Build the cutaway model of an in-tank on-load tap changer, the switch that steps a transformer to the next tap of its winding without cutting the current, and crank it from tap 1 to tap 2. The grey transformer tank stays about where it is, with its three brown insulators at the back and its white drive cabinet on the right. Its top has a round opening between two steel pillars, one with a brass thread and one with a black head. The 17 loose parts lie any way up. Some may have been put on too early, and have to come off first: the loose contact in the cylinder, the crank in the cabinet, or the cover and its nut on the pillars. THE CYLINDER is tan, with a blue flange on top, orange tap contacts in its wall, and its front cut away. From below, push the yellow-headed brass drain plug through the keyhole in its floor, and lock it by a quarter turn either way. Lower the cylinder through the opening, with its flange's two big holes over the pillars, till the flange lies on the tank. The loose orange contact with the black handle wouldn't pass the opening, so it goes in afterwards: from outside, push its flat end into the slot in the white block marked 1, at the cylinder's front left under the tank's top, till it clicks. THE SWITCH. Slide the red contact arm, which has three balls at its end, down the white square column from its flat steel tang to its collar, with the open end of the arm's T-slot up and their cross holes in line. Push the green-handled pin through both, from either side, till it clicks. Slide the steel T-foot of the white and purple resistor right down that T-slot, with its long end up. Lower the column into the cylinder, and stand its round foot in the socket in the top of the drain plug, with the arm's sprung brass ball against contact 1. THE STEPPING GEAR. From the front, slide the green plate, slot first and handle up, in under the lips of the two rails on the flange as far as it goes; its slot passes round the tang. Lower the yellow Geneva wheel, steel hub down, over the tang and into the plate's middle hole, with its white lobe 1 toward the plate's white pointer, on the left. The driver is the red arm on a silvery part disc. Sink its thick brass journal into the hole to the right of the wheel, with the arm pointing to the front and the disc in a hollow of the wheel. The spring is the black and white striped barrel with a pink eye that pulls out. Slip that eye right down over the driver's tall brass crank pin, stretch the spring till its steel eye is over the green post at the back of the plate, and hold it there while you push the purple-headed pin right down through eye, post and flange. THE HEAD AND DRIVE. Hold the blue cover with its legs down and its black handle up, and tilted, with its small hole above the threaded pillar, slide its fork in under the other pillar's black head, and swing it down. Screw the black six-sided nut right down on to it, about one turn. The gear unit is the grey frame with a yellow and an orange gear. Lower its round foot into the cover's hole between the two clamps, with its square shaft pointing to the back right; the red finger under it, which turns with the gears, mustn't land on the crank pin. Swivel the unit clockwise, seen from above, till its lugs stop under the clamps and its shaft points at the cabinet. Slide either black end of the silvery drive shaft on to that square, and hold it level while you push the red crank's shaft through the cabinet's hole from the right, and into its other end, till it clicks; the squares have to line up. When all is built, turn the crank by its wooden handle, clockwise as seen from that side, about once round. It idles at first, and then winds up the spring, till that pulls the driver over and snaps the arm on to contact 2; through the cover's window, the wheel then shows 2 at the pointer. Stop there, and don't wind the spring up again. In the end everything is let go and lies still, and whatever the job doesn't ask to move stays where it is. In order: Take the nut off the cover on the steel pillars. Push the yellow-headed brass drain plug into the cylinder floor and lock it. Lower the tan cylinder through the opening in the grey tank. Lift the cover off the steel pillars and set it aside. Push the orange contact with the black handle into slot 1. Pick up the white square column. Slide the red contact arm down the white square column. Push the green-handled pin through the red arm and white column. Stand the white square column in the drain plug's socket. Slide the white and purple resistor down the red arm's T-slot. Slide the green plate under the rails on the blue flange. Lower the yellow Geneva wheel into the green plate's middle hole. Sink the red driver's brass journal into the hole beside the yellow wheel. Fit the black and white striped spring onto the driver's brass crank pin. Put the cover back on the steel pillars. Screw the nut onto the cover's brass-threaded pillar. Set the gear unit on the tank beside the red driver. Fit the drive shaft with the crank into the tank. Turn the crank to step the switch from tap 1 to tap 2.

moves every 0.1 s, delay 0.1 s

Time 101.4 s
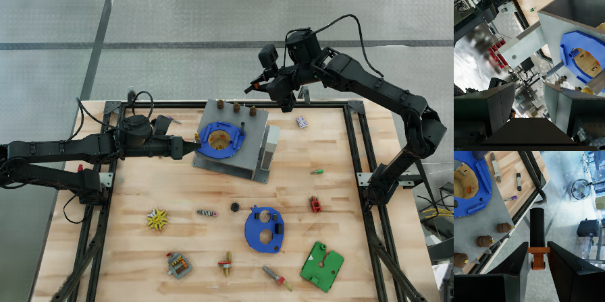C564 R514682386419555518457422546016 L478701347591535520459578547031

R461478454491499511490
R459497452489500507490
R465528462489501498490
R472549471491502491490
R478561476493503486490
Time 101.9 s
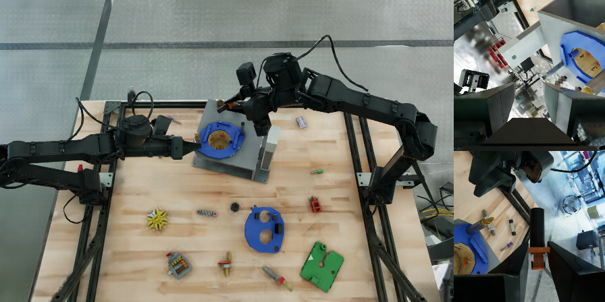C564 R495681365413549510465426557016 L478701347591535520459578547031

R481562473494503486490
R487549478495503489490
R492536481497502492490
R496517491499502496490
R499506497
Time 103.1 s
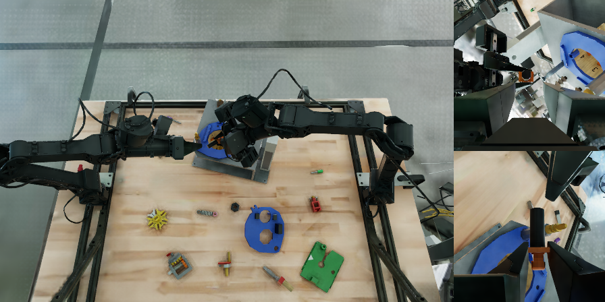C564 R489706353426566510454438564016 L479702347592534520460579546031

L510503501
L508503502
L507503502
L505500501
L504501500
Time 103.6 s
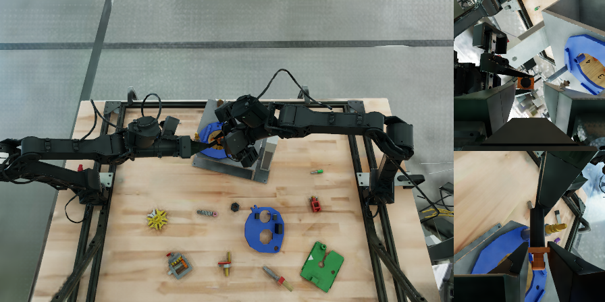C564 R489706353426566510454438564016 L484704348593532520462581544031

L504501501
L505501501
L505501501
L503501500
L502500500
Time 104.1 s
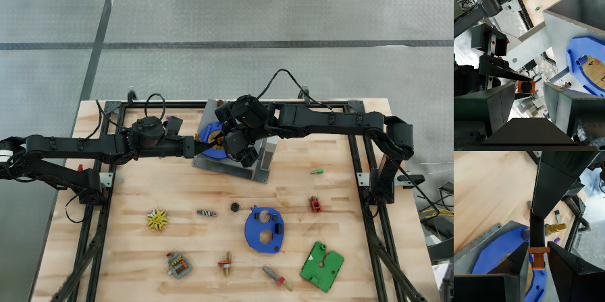C564 R489706353426566510454438564016 L486704348593532519462581545031

L502500500
hold
hold
L500500500500500499469
L500500500500500499469
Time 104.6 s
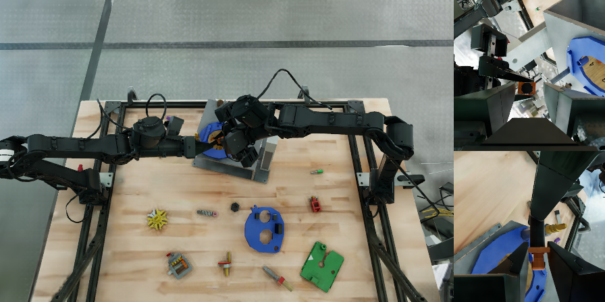C564 R489706353426566510454438564016 L486704348593532519463581545024

L500501500500500500483
L500501500500500501489
L500501500500500501489
L500501500500500500489
hold
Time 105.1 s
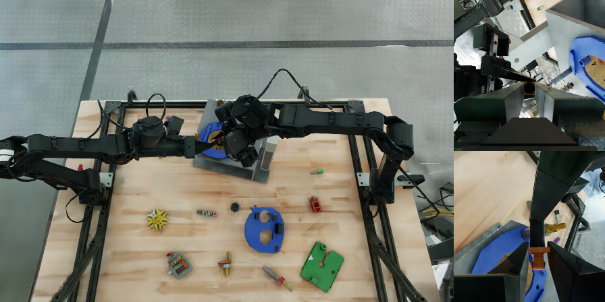C564 R489706354426566510454438564016 L487704348593531519463582545012

L499502500
L500501500
hold
L499502500
hold
hold
L499502500
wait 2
R500499500500500500514
R501500499500500500510
R500500500500500500508
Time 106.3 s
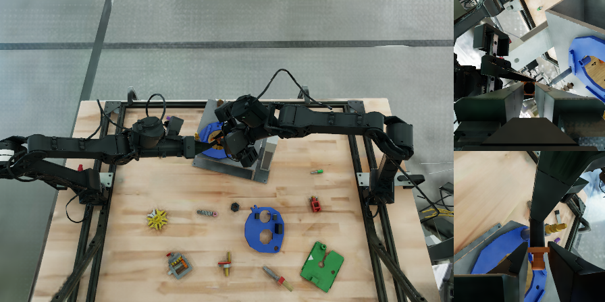C564 R489705353426566510454438564021 L486704348593531519463582545012

hold
hold
hold
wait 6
R505496499
R510492498
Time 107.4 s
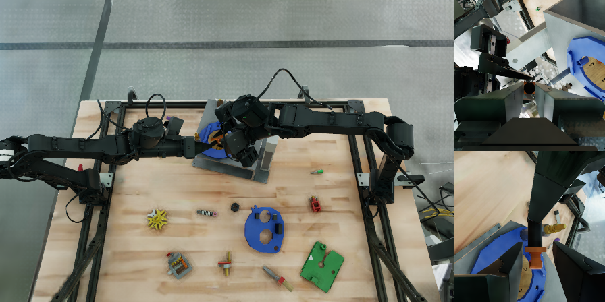C564 R489705353426566510454438564026 L486705348593532519463581545012

R523483494500504497540
R533477489500509494540
R531487483501520489540
R524499480503529485521
R505519475509533486510
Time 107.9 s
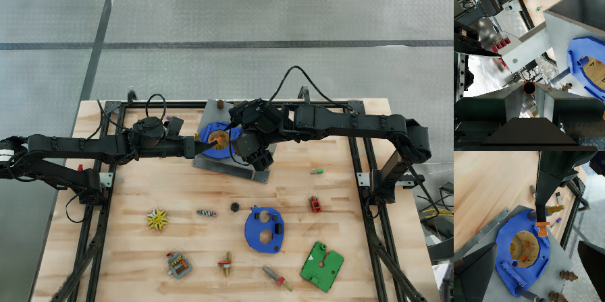C564 R501698348436573524460442571073 L486705348593532519463581545012

R490534474514533488500
R477544472522529495500
R473545472527525500500
R469547493528518505500
R469549512526512508500
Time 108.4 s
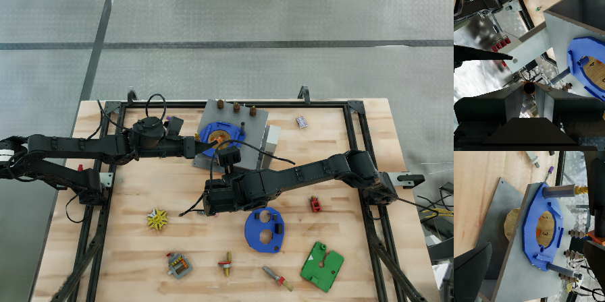C564 R494716336467560573487421559079 L486704348593532519463581545012

R476540523518507506500
R485529522512505503500
R493513512505503501500 L500488500502500497490
R498504505 L500477500504500494490
R499498499 L500459500507499489490
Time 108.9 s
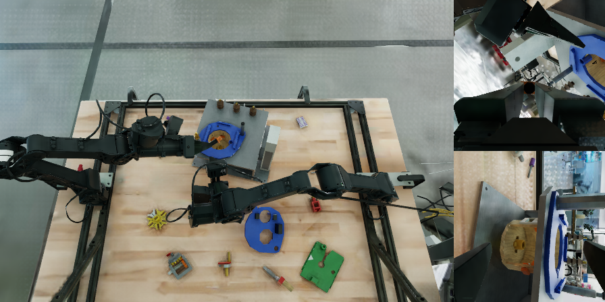C564 R486732344473538588498408539079 L486702348594529519465582546012

L499447499510499485490
L499441499511499484490
L498442500511499484490
L493442498510498484490
L488443498509497484490
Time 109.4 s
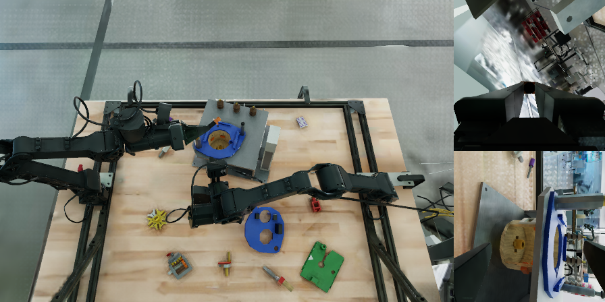C564 R485731344472538588498408539079 L486675348597501524485579559012

L484445497509497484490
L482446497509497485490
L480445496508497484490
L480445496508497484490
L475448495508497484490
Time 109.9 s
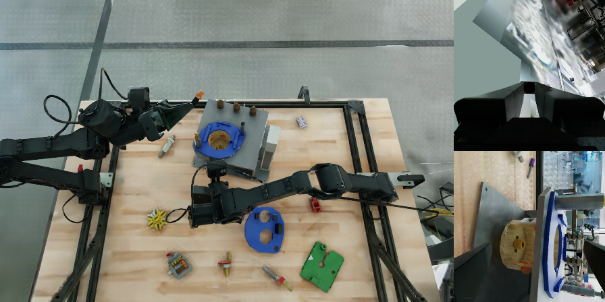C564 R485731344472538588498408539079 L478647347592471526502571571012

L470451495507496485490
L467453495506496485490
L466453495506496485490
L468459494510494488490
L472465493514493491490
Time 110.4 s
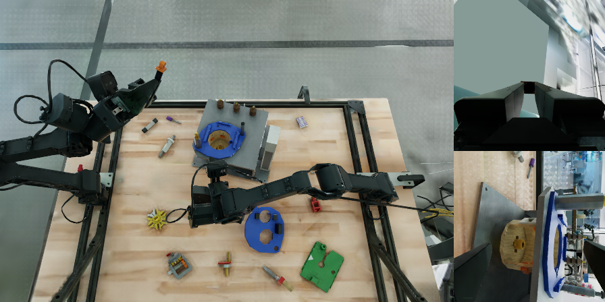C564 R485731344472538588498408539079 L463622344579444527515559580012

L485482496509496496490
L495494498503499499490
hold
hold
hold
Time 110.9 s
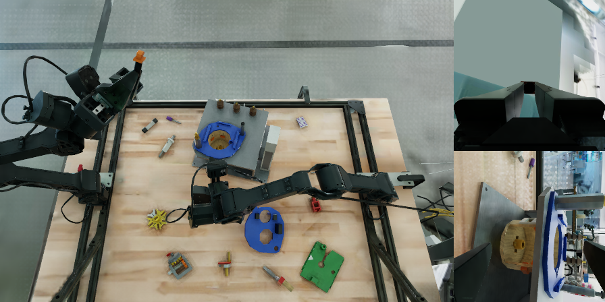C564 R485731344472538588498408539079 L458615343574437524514549586012

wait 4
L508517500506498508490
L516534500513496516490
L523547502510498520490
L526551503504501519490
L527551504500503518490
L527551504501503518490
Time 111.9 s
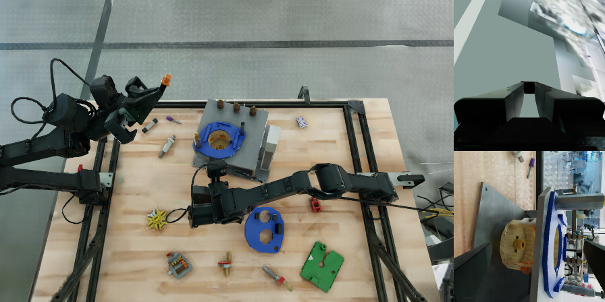C564 R485731344472538588498408539079 L467634344588457519500541591012

L525554504500503519490
L522554504500503519490
L515557502498504519490
L510558501497504518490
L507559500497504518490
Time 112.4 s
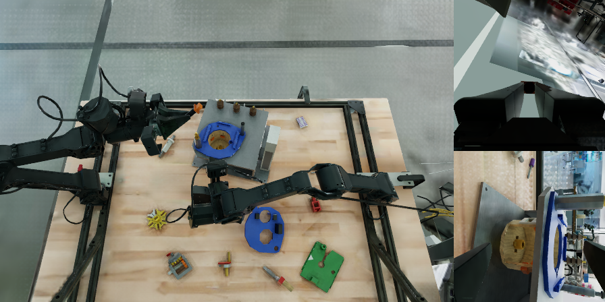C564 R485731344472538588498408539079 L477661346598488514492541591012

L506559501497504518490
L504558500496505518490
L503558499496505518490
L496559495495506518490
L490557493495506517490
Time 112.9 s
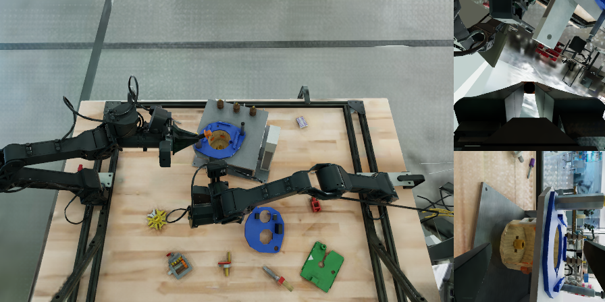C564 R485731344472538588498408539079 L478691346598519506485544588012

L487557491494506517490
L486556491494506516490
L485556491494506516490
L485556491494507517490
L483555489496508515490
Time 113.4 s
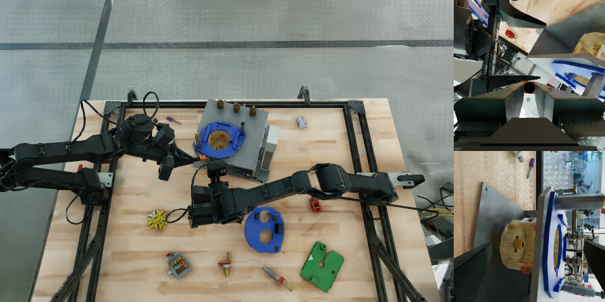C564 R485731344472538588498408539079 L472719341588546493481549585012

L482554487499510514490
L483551498508509509490
L485548511516507504490
L493528530523499497490
L501509543527493493490
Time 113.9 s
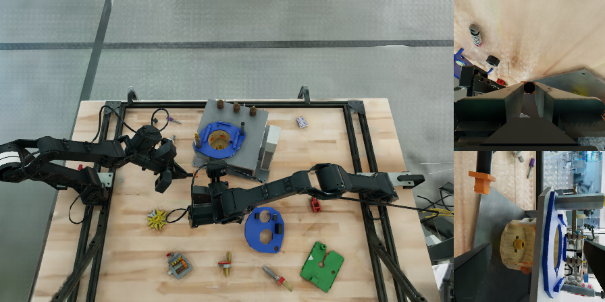C564 R485731344472538588498408539079 L463743341579561489485535592012

L505495549528489491490
L504491548527489492490
L510492531516493495490
L515496514505497498490
L511500503
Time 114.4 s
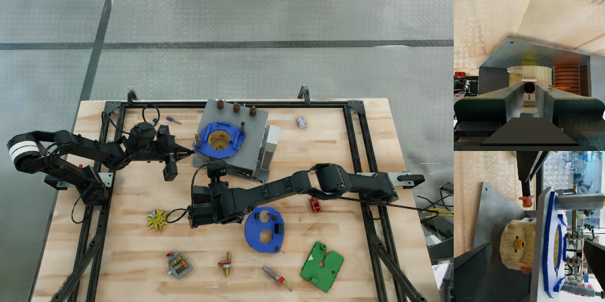C564 R485731344472538588498408539079 L467742361584550523474500597012

L504500501
hold
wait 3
L502499501
L503499501
L502499501
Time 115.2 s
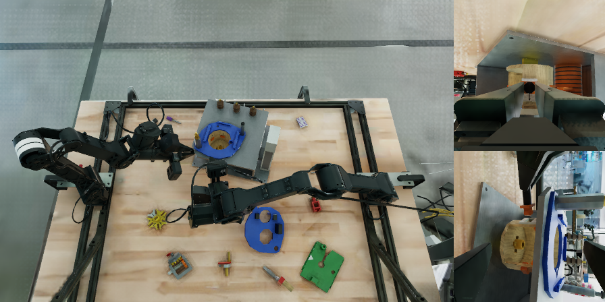C564 R485731344472538588498408539079 L469742361584550523474501596012

L502500501
L504500501
L505500502
L504500501
L504500501
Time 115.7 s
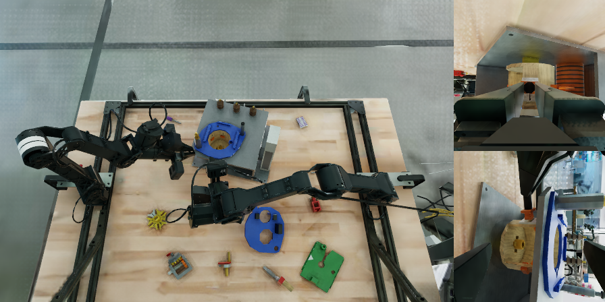C564 R485731344472538588498408539079 L471742362584550522474501597012

L504500501
L504500502
L504499501
L504500500
L505499501
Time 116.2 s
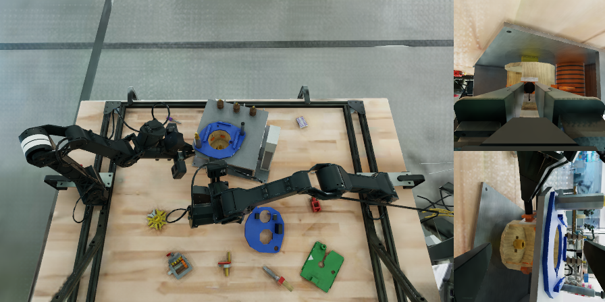C564 R485731344472538588498408539079 L472742362583550523474500596012

L500500500
L500500500
hold
hold
hold
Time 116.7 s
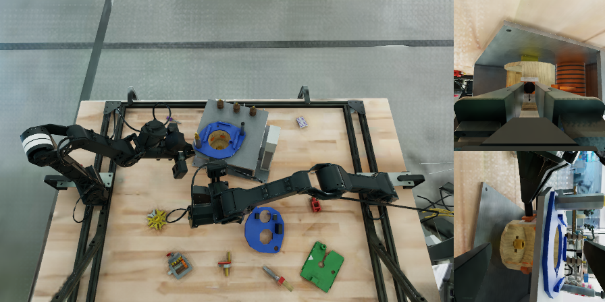C564 R485731344472538588498408539079 L473742363583550523474500596012

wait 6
L504500500
L505499501
L503500501
hold
L500500500
L499499500
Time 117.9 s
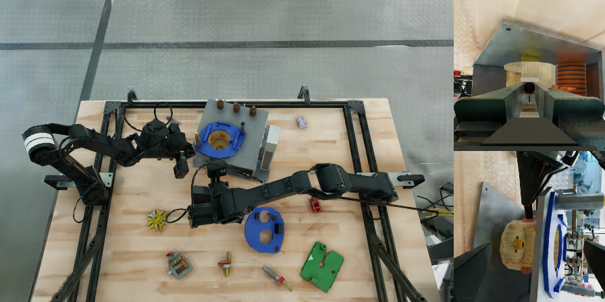C564 R485731344472538588498408539079 L474742363583550523473501596012

L499500500
L500500500
L502499501
L502499500
L500500500
L500500500
L499500499
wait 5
L500500500500500500514
L500500500500500500511
L500500500500500500509
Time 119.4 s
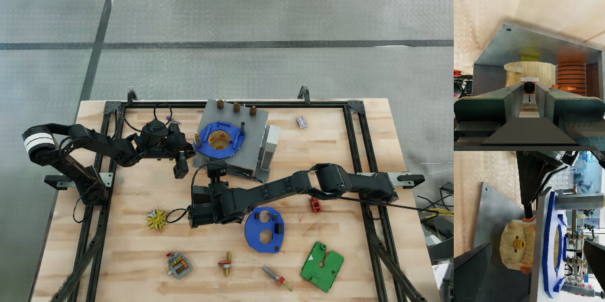C564 R485731344472538588498408539079 L474742363584550523473501596017

hold
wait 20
L495497499
L490494497
L478493503495497506506
L469492511490493512506
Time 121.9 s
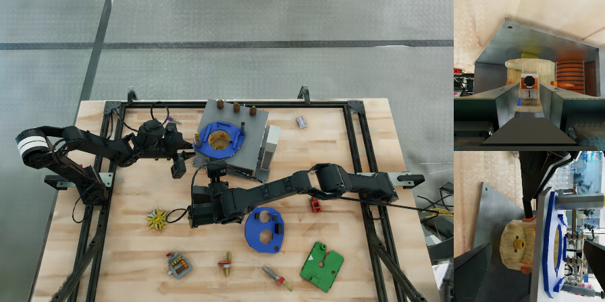C564 R485731344472538588498408539079 L471740363583550523473501596022

L467494518482488518500
L470496522478486521500
L476501522476484522500
L480506521476483522500
L483510521476483522500
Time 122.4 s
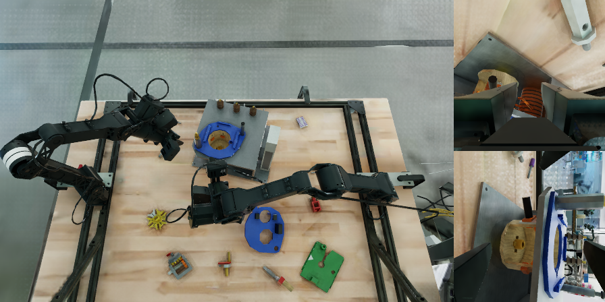C564 R485731344472538588498408539079 L457739371557581516450519584027

L483511521476483522500
L483511519477483522500
L482511517477483522500
R486492509497489499500 L485508513482486518500
R473484517493479498500 L488505510486490514500
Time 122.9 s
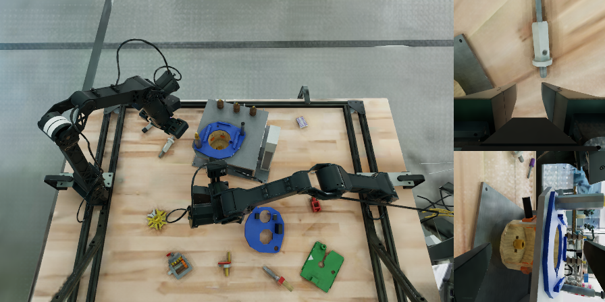C564 R485731344471539587497408540079 L448744380522597491420523555027

R464479522491474498500 L494503505493495507500
R465480521490475498500 L498501501498498502500
R465480521491475498500
R466479521491474498500
R480488512494485499500
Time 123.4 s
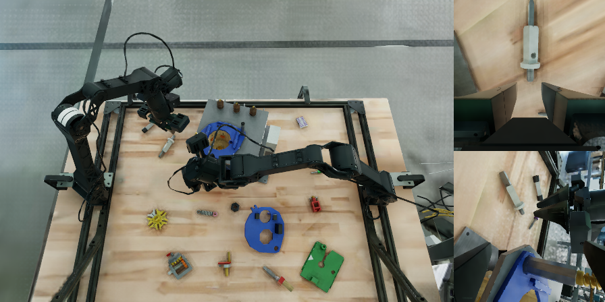C564 R468723354442555560474417550079 L446745382514598483415521548027

R493495503498495500500
R499501498
hold
hold
hold
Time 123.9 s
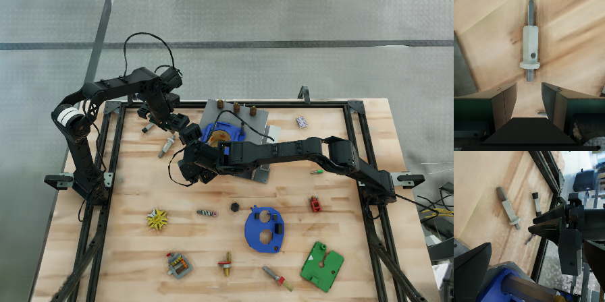C564 R464721356437557553469419550079 L446745382514598483415520548027

hold
L502509499500500502500
L503516499501500503500
L503517499502500503500
L502513499
L501511499
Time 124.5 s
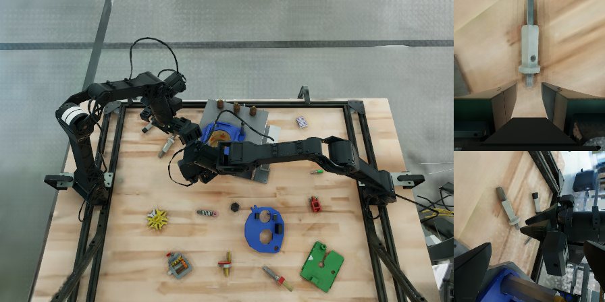C564 R464721356437557553469419550079 L447750382511598485414517548027

L501510499
L501507499
L501505500
L501505500
L501505499
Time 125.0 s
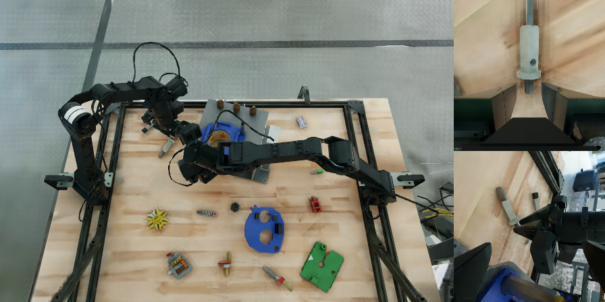C564 R464721356437557553469419550079 L447754381510598485414517548027

L500505499
L500504499
L500503500
L500503500
L501502500
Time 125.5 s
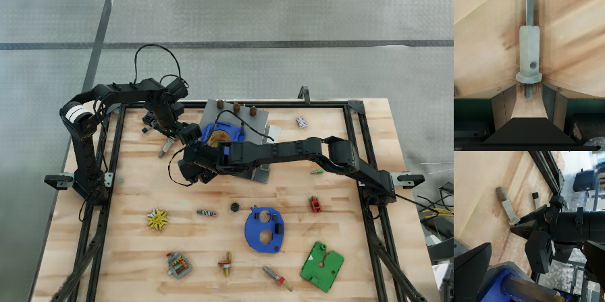C564 R464721356437557553469419550079 L447756381510598485414517548027

hold
L500501500500500501473
L500501500500500501473
L500500501500500500485
L501500500500500499492
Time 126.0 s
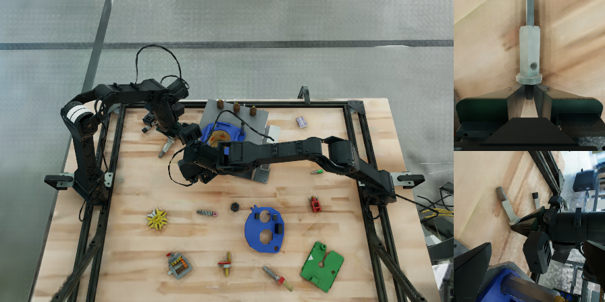C564 R464721356437557553469419550079 L447756381510598485414516548009

L500500501500500500492
L500500500500500500492
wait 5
R500487504498500505463 L500494501
R500472510497501510463 L500488500
R501450515496502518475 L503476501500499499492
R501437517495501523494 L505469500500499498492
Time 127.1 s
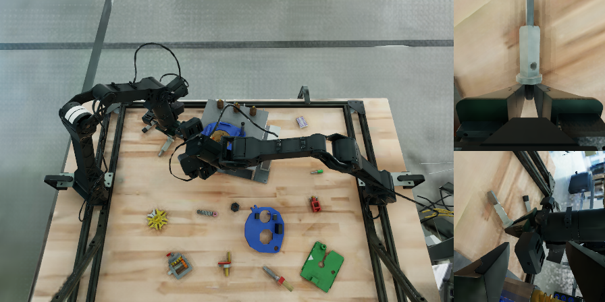C564 R464714358433553552477418553046 L448753381510598485414516548009

R515435515499492516500 L515464502501498492492
R528441511503484505500 L524464502501496487492
R541463500509475492500 L528462503501495485492
R548481491512470485500 L527462502501496485492
R553498481512467481500 L525461501500496486492
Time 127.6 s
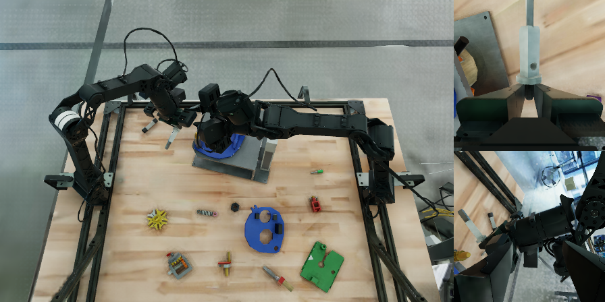C564 R475687363417544534474415546043 L457735382527595487415530543009

R556502477511467482500 L524460500500497486492
R560506471509466485500 L521459498500497486492
R562509467508466487500 L520458497500498486492
R562507464506467491500 L520458493498498486492
R562506463504468493500 L519458492497497487491
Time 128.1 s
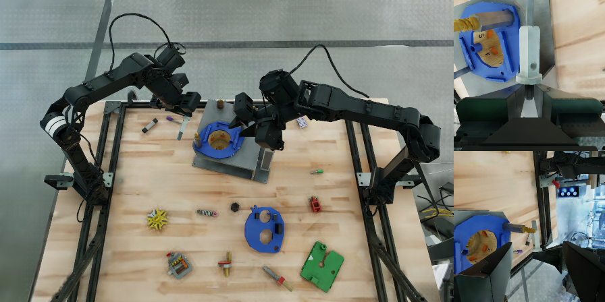C564 R505688350423563493437423506043 L468716382550586489422550539010

R561509462500469496500 L518459489495496488491
R561512462498471497500 L518460487494496489491
R559514461495473498500 L519462482491495490491
R558516460492474499500 L520464478488494492491
R552530467487479494500 L522468474484492494492
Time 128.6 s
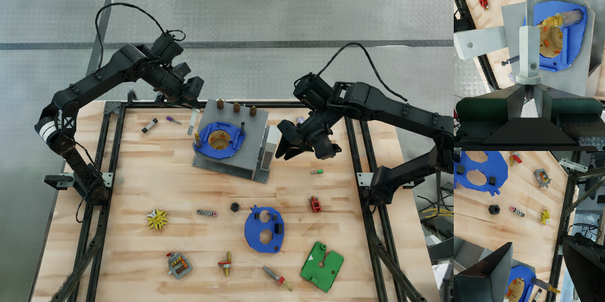C564 R536692331439565454438425476043 L478696375566574485431567526010

R546544474485484488500 L522472472482491496491
R533557488487493477500 L521480470479490500491
R522565498490498471500 L520484469478490503491
R517569506494502467500 L520492470478490506491
R518570508497503465500 L519498472479489507491
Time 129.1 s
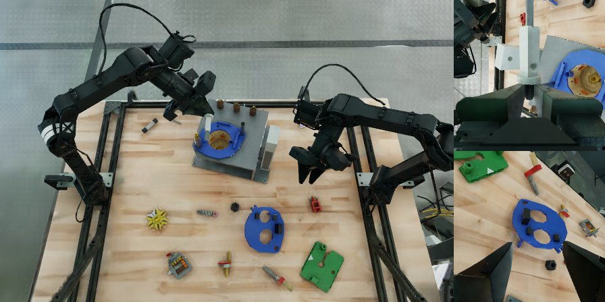C564 R554717323471566431420443479043 L488685361571566474430571490010

R525567506498502464500 L518502471479490509491
R531565503498500464500 L517503471479490510491
R530548500499499471500 L517506471480490511491
R526533498499499477500 L517508470481491511491
R514516498500500488500 L516513470481492513491
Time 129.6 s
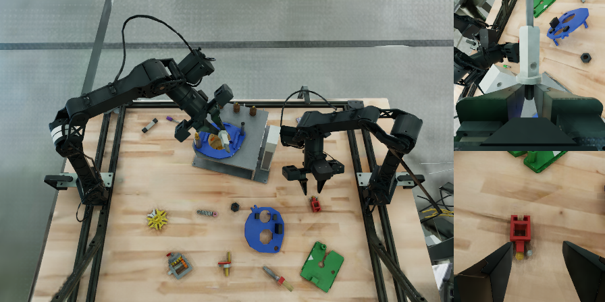C564 R568745325510571430402494481043 L497687346565566463425549455010

R505506499500500496500 L515517469481493514491
L514524470482494515491
L513529471483495516491
L511535476486498516491
L508540479487500515491
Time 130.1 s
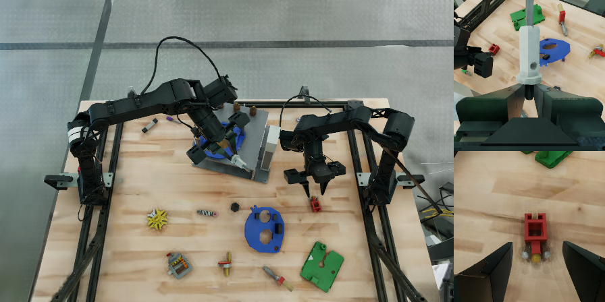C564 R570748325515570430402501481043 L505698332553568449423513437010

L505540481489501514491
L503540482490501514491
L501533486492500511491
L500525490494500508491
L500512495497500504491
